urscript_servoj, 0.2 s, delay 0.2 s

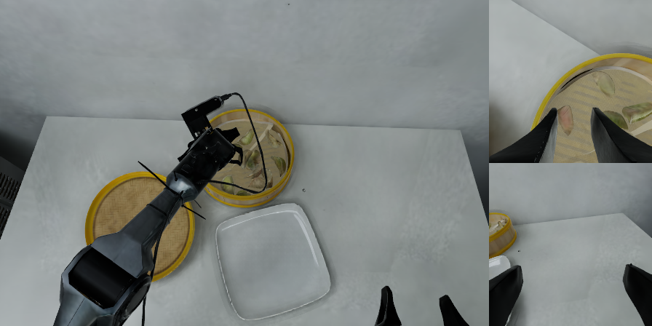R joints -6 -1 1 -1 19 7, 177 -306 161, 96 -9 -26, -12 -99 -8, 102. L joints -30 131 -115 27 58 -71, 515 100 110, 50 18 -85, 49 -87 10, 31. Camera 149 0 777, 43 1 -90, 2 -100 -1
servoj([-0.1024, -0.0251, 0.0187, -0.0201, 0.3250, 0.1168]) # right
rq_move(0) # right
servoj([-0.5168, 2.2788, -1.9996, 0.4698, 1.0091, -1.2402]) # left
rq_move(178) # left

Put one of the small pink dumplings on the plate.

servoj([-0.5320, 2.3293, -2.0595, 0.4976, 1.0982, -1.3823]) # left
rq_move(181) # left
